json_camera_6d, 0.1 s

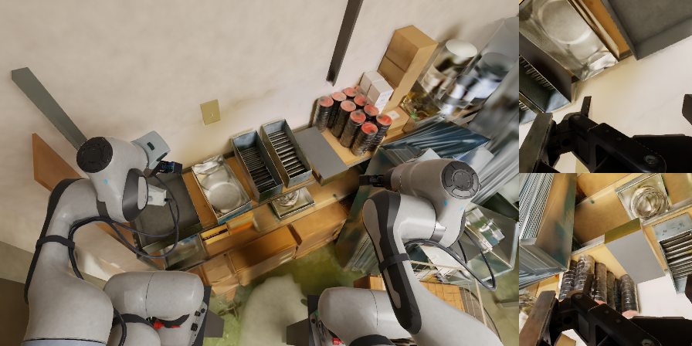R 362 28 825, 1 5 100, -100 -5 1, 88. L -302 -15 844, 1 6 100, -100 -9 2, 88. Camera 1117, 2 -53 -85
{"right": {"position": [0.362, 0.028, 0.825], "rotation": [-0.055, 0.997, -0.046, -0.998, -0.055, 0.008], "gripper": 0.088}, "left": {"position": [-0.302, -0.015, 0.844], "rotation": [-0.089, 0.994, -0.055, -0.996, -0.088, 0.019], "gripper": 0.088}}

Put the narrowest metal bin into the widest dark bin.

{"right": {"position": [0.363, 0.029, 0.838], "rotation": [-0.084, 0.994, -0.066, -0.996, -0.086, -0.027], "gripper": 0.088}, "left": {"position": [-0.302, -0.015, 0.844], "rotation": [-0.089, 0.994, -0.055, -0.996, -0.088, 0.019], "gripper": 0.088}}
